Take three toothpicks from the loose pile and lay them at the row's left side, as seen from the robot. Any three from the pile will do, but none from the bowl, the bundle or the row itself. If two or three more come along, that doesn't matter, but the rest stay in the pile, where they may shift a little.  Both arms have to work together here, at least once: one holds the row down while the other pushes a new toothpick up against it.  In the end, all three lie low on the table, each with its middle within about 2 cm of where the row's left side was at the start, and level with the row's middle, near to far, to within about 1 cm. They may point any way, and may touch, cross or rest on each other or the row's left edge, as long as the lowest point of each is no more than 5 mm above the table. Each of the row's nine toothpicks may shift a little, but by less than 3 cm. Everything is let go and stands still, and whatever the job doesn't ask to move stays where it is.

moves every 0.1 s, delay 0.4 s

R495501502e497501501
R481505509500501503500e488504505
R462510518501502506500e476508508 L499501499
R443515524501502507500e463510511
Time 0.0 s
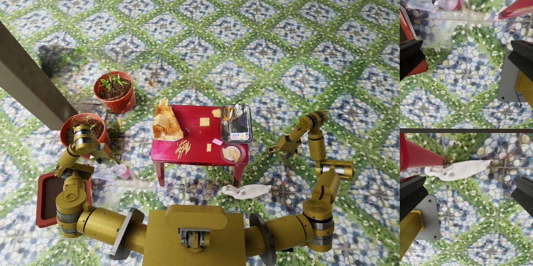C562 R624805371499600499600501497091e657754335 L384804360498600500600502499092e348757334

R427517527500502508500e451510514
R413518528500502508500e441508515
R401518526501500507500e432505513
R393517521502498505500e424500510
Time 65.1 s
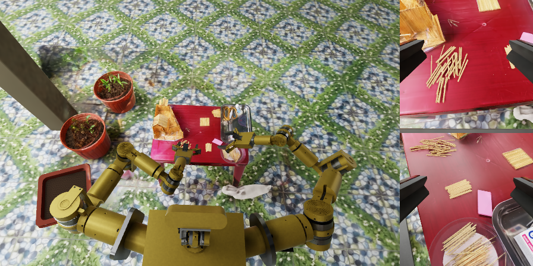C562 R540801397433567533544500590089e661751332 L494801391511569572599500484090e423740351

done
